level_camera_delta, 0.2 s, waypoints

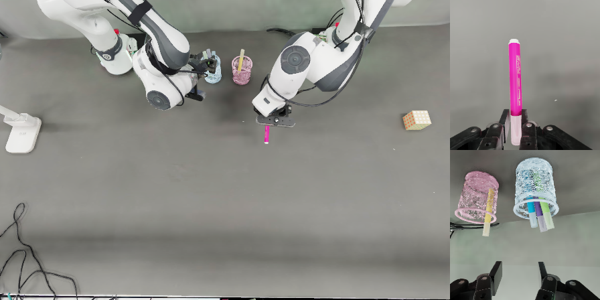R -99 728 645, 31 45 84, -94 1 34, 46. L 133 801 422, -3 99 10, -100 -4 8, 16. Camera 942, -4 94 34, 100 4 0

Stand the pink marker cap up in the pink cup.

R494496503500500502500 L456422607542486506484
